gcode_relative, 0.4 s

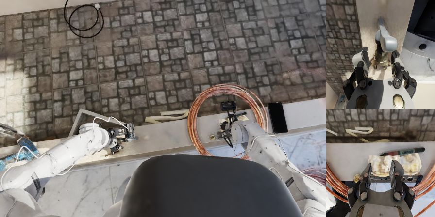R 408 -285 21, 33 7 -94, 20 -98 0, 52. L 296 241 42, 8 -29 -95, -96 -27 0, 60. Camera 176 25 1194, 24 1 -97, 5 -100 0

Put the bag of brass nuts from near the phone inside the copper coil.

T1 G91 G1 X0.4 Y0.3 Z-3.1 A0.0 B0.0 C0.0 S11.7
T2 G91 G1 X1.3 Y-2.7 Z-9.7 A0.0 B0.0 C0.0 S61.1
